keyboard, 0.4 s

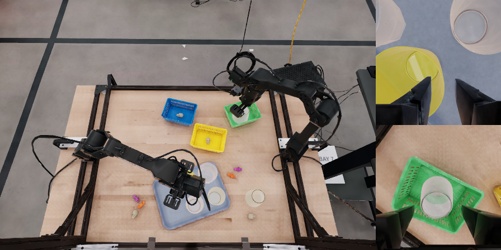R 266 940 507, 0 100 1, -70 0 -71, 79. L -12 931 146, 19 98 -2, -37 6 -93, 18. Camera 1030, 1 91 41, 100 -1 0

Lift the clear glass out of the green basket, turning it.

R> d1 f19 L> a1 r13 l2
